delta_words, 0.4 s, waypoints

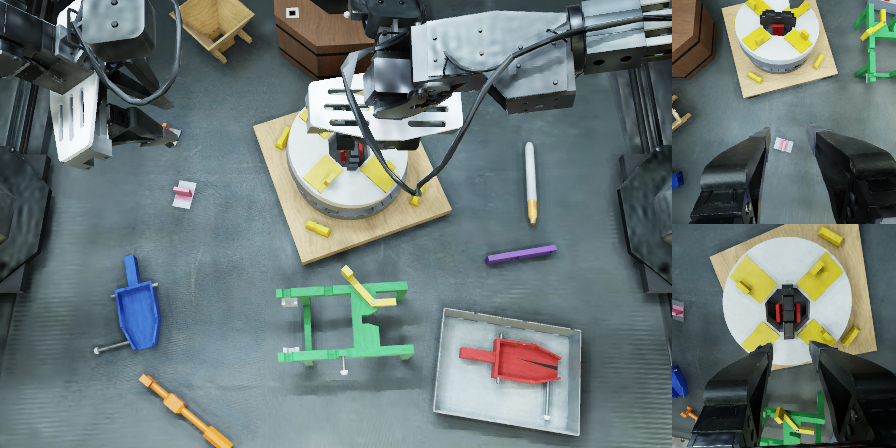R 26 585 301, -21 96 21, 98 19 7, 33. L -176 518 292, 57 81 8, 15 0 -99, 32. Camera 722, 0 94 33, 100 0 0

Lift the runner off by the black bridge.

R left 8 down 37 away 7 ccw 1 close 1 L right 1 down 3 away 1 tipaway 0 open 1
